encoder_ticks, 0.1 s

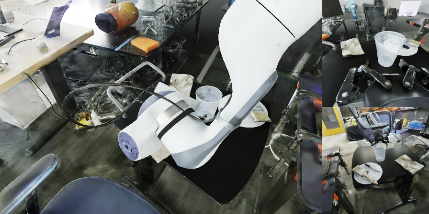R joints 31 65 -1 -79 -42 88 -26, 527 92 66, -18 -90 -40, -98 21 -3, 88. Camera 406 595 566, 33 -65 -69, -90 -44 -2
2403,2782,2032,1150,1566,3052,1757,88

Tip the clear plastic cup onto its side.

2396,2790,2040,1165,1594,3024,1749,88
